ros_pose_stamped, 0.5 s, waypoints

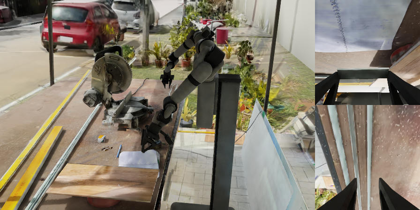R 271 -585 129, 0 -14 -99, 100 -1 1, 29. L 270 440 141, 49 12 -86, -23 97 1, 65. Camera 12 1789 853, 13 -93 -34, -99 -14 0
right_pose: {position: {x: 0.2710, y: -0.5846, z: 0.1292}, orientation: {x: 0.707, y: 0.703, z: -0.048, w: 0.051}}
right_gripper: {position: 0.0292}
left_pose: {position: {x: 0.2698, y: 0.4397, z: 0.1411}, orientation: {x: -0.112, y: 0.959, z: 0.033, w: 0.258}}
left_gripper: {position: 0.0649}

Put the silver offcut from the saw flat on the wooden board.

right_pose: {position: {x: 0.2711, y: -0.5846, z: 0.1293}, orientation: {x: 0.707, y: 0.704, z: -0.048, w: 0.051}}
right_gripper: {position: 0.0299}
left_pose: {position: {x: 0.2487, y: 0.5879, z: 0.1403}, orientation: {x: -0.151, y: 0.954, z: 0.045, w: 0.256}}
left_gripper: {position: 0.0247}
